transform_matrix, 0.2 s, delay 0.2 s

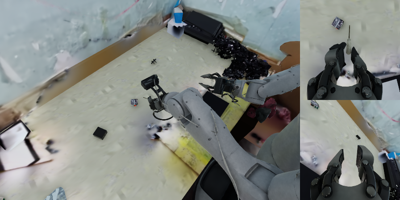R 411 -117 126, 95 29 -13, 31 -68 66, 29. L 511 124 106, 66 -14 -73, -21 -98 0, 10. Camera 221 476 754, 39 -43 -81, -75 -66 0
right matrix: -0.104 0.307 0.946 0.411 0.671 -0.681 0.295 -0.117 0.735 0.665 -0.135 0.126; gripper: 0.029
left matrix: 0.717 -0.213 0.664 0.511 -0.158 -0.977 -0.142 0.124 0.679 -0.003 -0.734 0.106; gripper: 0.010

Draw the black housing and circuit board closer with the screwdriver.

right matrix: -0.105 0.307 0.946 0.411 0.670 -0.681 0.295 -0.117 0.734 0.665 -0.134 0.126; gripper: 0.030
left matrix: 0.707 -0.304 0.638 0.499 -0.227 -0.953 -0.202 0.068 0.669 -0.002 -0.743 0.095; gripper: 0.000
